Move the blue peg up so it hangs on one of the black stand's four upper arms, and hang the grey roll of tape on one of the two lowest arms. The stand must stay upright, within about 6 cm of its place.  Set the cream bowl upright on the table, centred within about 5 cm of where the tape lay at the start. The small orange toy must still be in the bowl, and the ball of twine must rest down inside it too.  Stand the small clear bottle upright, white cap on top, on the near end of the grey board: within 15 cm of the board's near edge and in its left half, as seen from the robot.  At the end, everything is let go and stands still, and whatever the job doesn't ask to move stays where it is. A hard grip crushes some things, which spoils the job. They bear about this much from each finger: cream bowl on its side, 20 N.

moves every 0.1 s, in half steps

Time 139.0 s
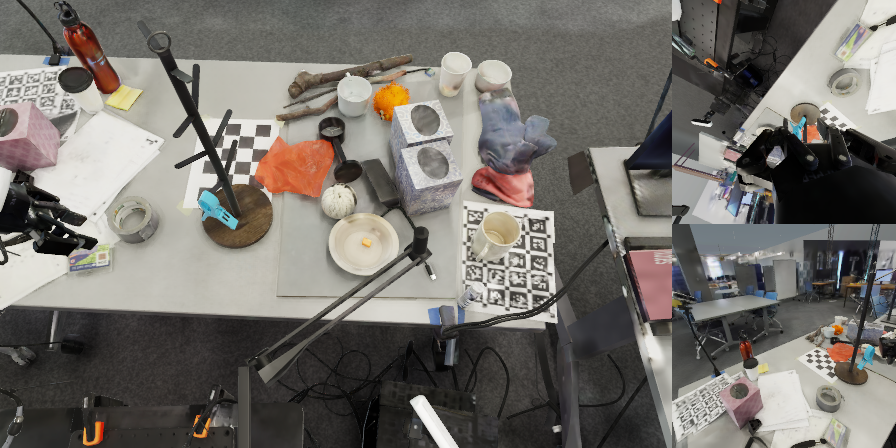C563 R390678334544589513444515581054e390569220

R525518539506528488500
R528518539506528488500
R528518539504528489500
R528518539504528489500
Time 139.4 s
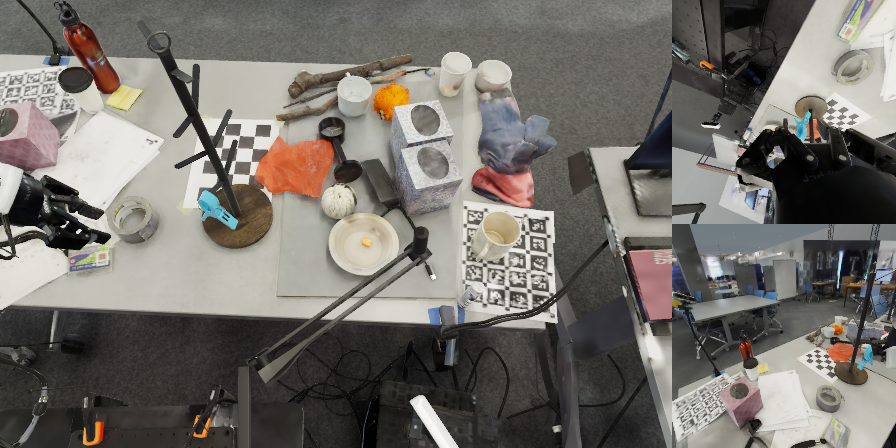C563 R394681338550586511455515588054e394569230

R525518539504528489500
R525520539506528488500
R533528548506534485500
R541536556509542483500
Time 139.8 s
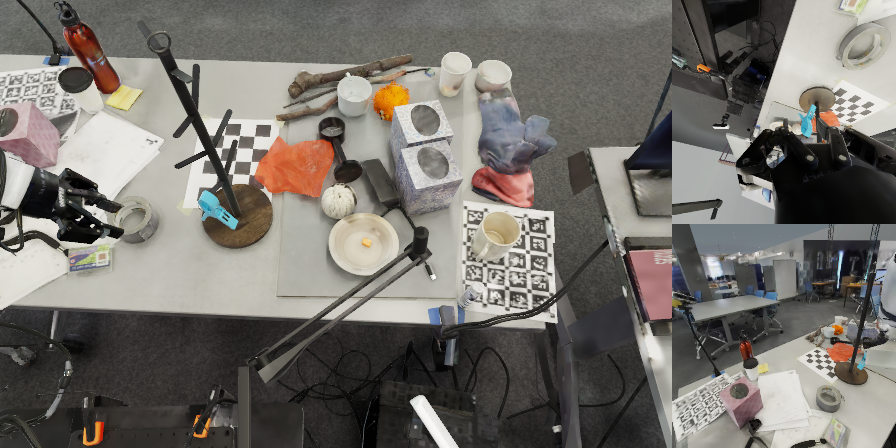C563 R399684343558581506469515594054e400571242

R546544566511546481500
R545550571511550481500
R544556572510550480500
R545556574511552479500
